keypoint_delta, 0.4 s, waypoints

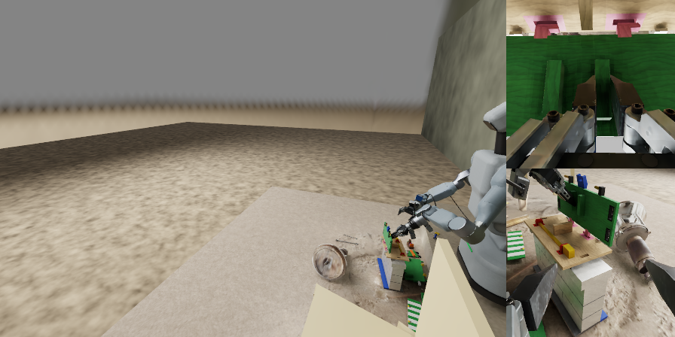R 1132 888 1739, -79 23 -56, -60 -13 79, 79. L 922 925 1513, -67 71 21, -31 -1 -95, 12. Camera 1219, 0 28 96, 100 0 0

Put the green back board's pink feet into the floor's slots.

R500500500503501497497499504 L500504501504501513497500490
